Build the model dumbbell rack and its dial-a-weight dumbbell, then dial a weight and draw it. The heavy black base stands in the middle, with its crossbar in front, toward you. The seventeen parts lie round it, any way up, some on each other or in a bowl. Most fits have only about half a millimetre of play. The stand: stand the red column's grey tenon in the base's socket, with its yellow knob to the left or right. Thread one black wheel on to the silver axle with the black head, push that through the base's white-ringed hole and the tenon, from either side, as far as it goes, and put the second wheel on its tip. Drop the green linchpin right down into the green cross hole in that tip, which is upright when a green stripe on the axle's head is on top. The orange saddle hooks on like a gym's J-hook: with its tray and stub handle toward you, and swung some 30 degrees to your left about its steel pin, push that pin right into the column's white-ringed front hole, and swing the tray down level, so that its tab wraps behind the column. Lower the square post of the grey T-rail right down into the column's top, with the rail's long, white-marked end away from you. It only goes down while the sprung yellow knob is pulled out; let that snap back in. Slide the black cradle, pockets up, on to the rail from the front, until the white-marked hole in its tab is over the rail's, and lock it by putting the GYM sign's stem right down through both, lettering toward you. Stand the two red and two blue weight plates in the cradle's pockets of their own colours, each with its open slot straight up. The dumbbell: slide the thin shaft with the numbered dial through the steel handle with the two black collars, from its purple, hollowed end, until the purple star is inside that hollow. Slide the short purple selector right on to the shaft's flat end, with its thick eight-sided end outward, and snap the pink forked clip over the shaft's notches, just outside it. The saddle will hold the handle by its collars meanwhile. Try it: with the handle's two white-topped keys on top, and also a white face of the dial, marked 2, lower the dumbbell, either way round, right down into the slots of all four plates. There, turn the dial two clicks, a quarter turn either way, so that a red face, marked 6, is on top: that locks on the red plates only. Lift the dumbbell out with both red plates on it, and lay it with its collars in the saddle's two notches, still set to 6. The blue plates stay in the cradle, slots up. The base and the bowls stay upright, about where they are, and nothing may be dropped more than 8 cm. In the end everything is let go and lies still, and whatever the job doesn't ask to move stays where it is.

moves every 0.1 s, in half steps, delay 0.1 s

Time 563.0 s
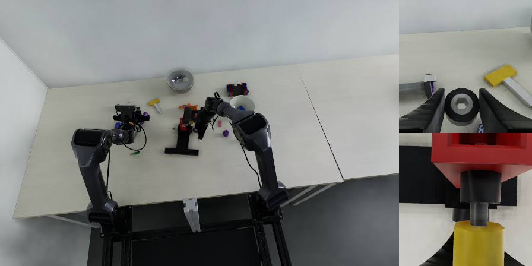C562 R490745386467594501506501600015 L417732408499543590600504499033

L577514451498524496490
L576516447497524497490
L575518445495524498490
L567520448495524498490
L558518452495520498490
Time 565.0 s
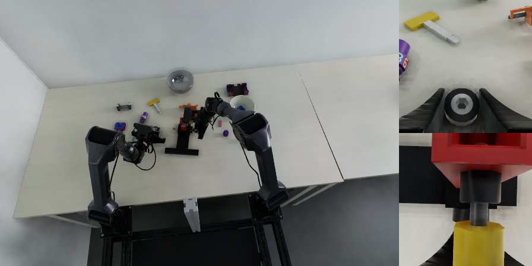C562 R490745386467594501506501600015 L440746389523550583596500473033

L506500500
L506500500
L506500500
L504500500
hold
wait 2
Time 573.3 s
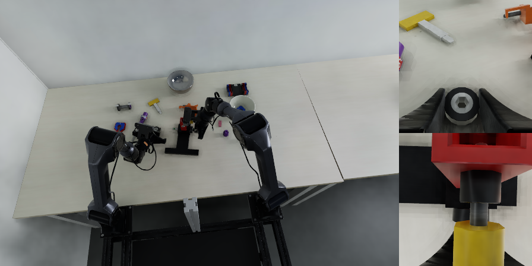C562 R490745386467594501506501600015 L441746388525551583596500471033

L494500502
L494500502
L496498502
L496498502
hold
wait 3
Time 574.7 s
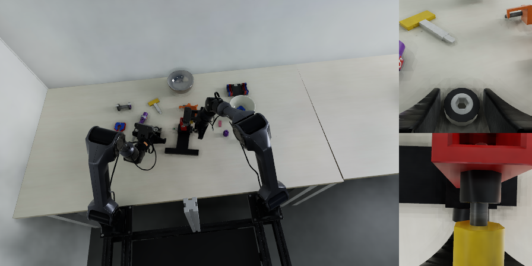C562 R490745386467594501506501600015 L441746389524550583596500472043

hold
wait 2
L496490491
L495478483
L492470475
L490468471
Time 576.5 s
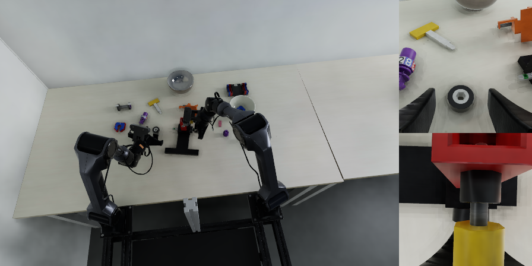C562 R490745386467594501506501600015 L439737382525549584596500472052

L500504496
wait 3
L502510506
L503518514
L504526520
L506526526
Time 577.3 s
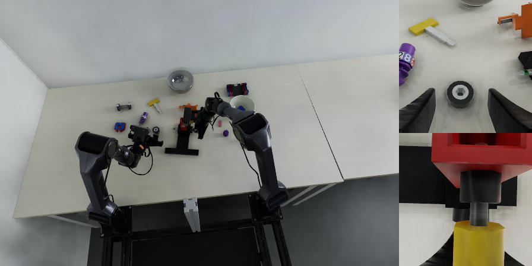C562 R490745386467594501506501600015 L439739382524551583596500472052

L505516524
L505510524
L505508524
L505510524
L505510524
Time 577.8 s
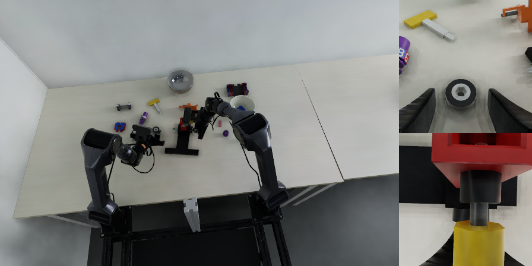C562 R490745386467594501506501600015 L440743384524552582596500472052

L505510522
L505510522
L504508520
L505502517
L503498514
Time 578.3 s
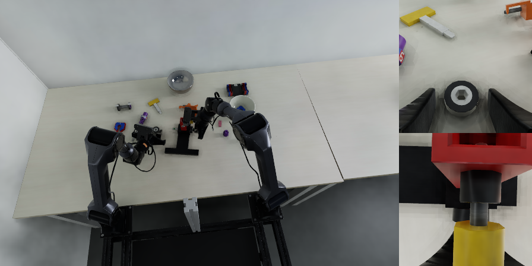C562 R490745386467594501506501600015 L440746387524552582596500472052

L503496512
L502498510
L502498510
L502498510
L501498508
L500498506
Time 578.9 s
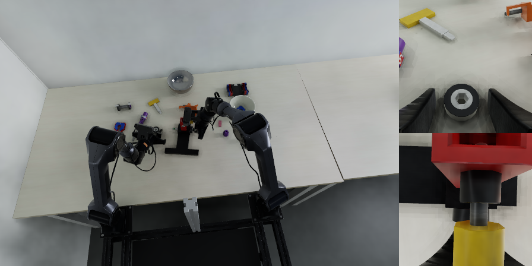C562 R490745386467594501506501600015 L441746388524550583596500472052

hold
hold
hold
L500500500500500500460
L500500500500500500460
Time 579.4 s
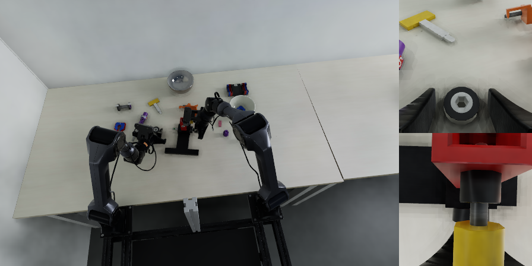C562 R490745386467594501506501600015 L441746388524550583596500472045

L500500500500500500461
L500500500500500500467
L500500500500500500467
L500500500500500500467
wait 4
L499484498
L499468498
L499456498
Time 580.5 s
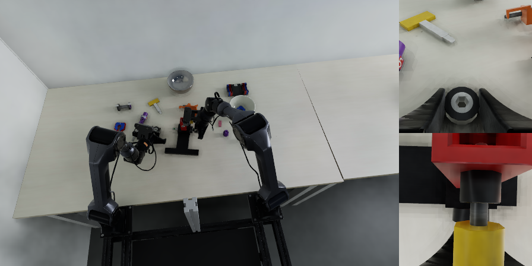C562 R490745386467594501506501600015 L441745389524549583596500472033

L498454494
L495484493
L493512492493500503490
L494520492493500503490
L496526491493500503490
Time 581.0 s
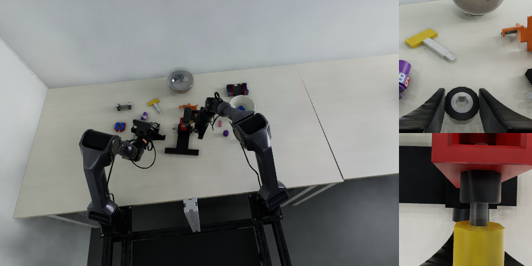C562 R490745386467594501506501600015 L441739390524548584596500472033

L499528492494502502490
L499528492
L498524496
L501516497
L502514499
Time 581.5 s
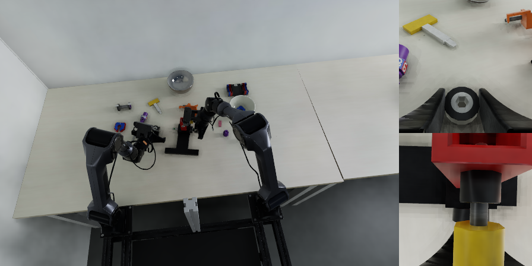C562 R490745386467594501506501600015 L440744388524551583596500472033

L502512499
L503508501
hold
hold
hold
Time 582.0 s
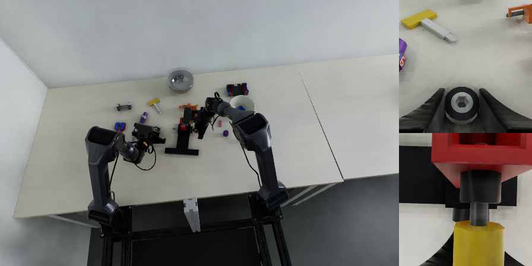C562 R490745386467594501506501600015 L440746388524551583596500472033

hold
L502498499500500500514
L502498499500500500510
L500500500500500500508
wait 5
L498488490
L495478483
L492470475
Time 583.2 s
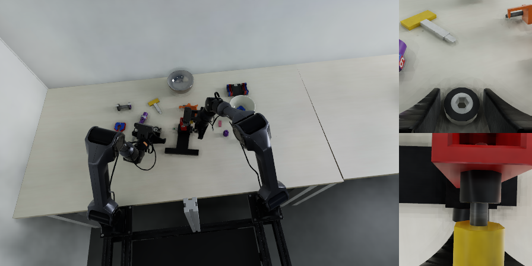C562 R490745386467594501506501600015 L440744388524550583596500472043

L492470469
L491474467
L490476465
L492486469496500502510
L491494473496500502510
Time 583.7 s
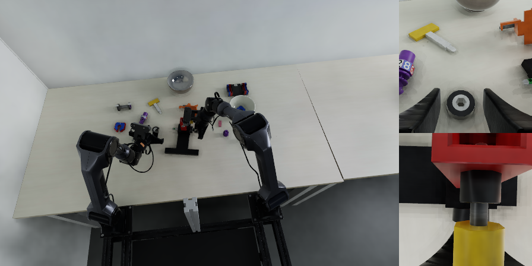C562 R490745386467594501506501600015 L439738384524548584596500472045

L494502481496500502506
L495502487
L496502491
L496502491
L499502492
L499500492
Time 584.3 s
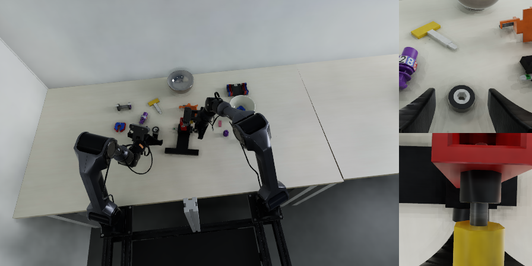C562 R490745386467594501506501600015 L438737382524549584596500472052

L500500494
L498502496
L498502496
hold
hold
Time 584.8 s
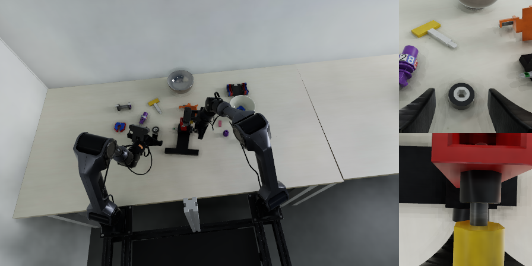C562 R490745386467594501506501600015 L438737382524550583596500472052

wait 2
L505510507
L507520512
L508526520
L511528526
L509514522
L509512522
L508510520
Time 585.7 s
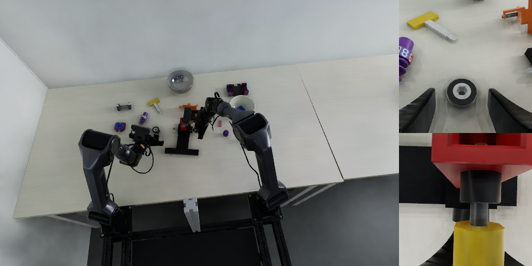C562 R490745386467594501506501600015 L439742384524552582596500472052

L509512522
L508510520
L507510521
L507510521
L508510520
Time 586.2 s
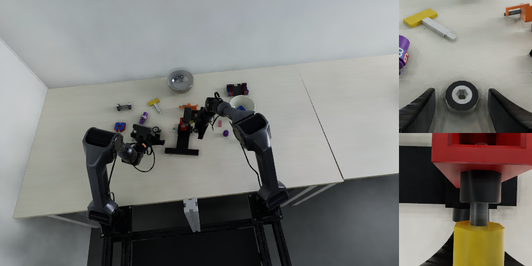C562 R490745386467594501506501600015 L440745386524552582596500472052

L506504515
L505500511
L504498509
L504498509
L504498509
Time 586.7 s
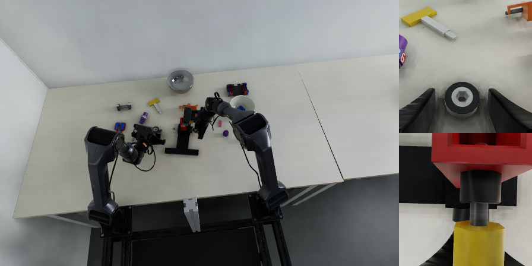C562 R490745386467594501506501600015 L440746387524551582596500472052

L503498507
L502498506
hold
hold
hold
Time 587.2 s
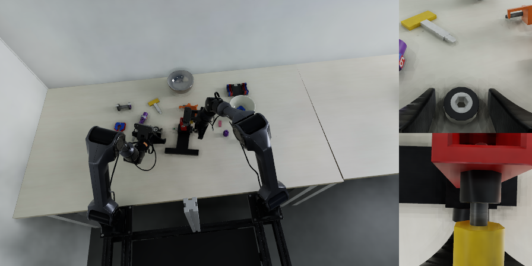C562 R490745386467594501506501600015 L440746388524550583596500472052

L500500500500500500460
L500500500500500500460
L500500500500500500461
L500500500500500500468
L500500500500500500468
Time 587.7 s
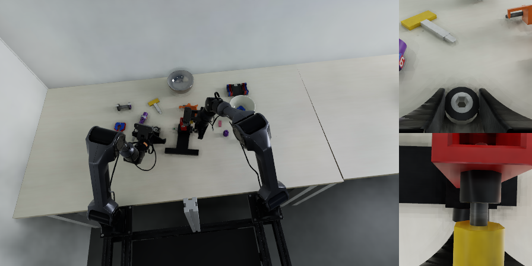C562 R490745386467594501506501600015 L440746388524550583596500472033

L500500500500500500468
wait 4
L500486500
L499470498
L499458498
L498454496
L497482493
L496510491492500501490
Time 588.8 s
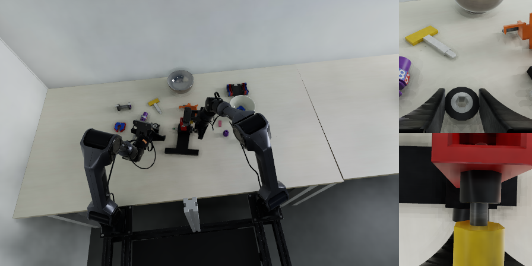C562 R490745386467594501506501600015 L441739390524548584596500472033

L496526491492500501490
L496532491492500501490
L497530493
L498524496
L497516499
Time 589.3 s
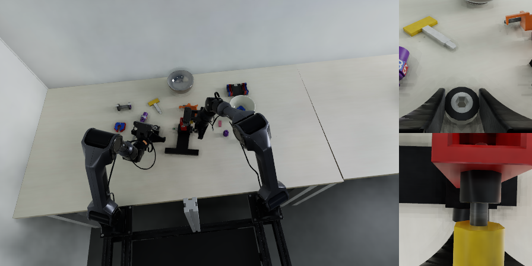C562 R490745386467594501506501600015 L440743388524551582596500472033

L498512501
L499512503
L499508503
hold
hold
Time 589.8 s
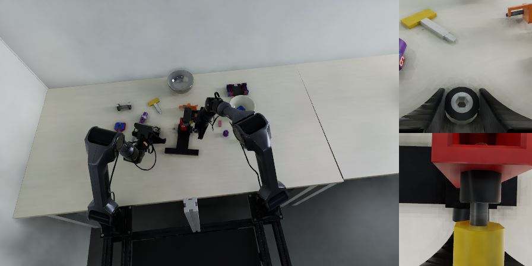C562 R490745386467594501506501600015 L440746388524552582596500472033

hold
hold
L500500500500500500514
L500500500500502500510
L500500500500502500508
hold
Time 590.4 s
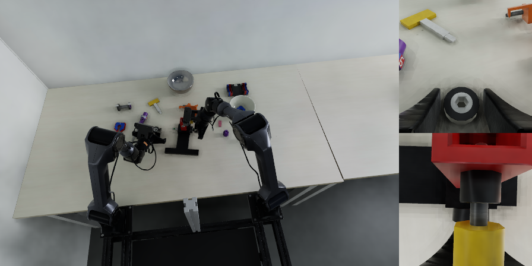C562 R490745386467594501506501600015 L441746388524551582596500472043

hold
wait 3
L498490490
L495478483
L492470475
L490466471
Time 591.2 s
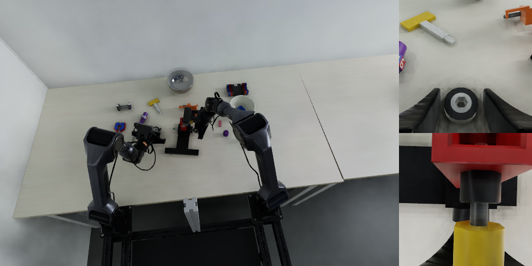C562 R490745386467594501506501600015 L440744388525551583596500471043

L492470469
L491474467
L493484468498498501510
L497492471498498501510
L498498479498498501505
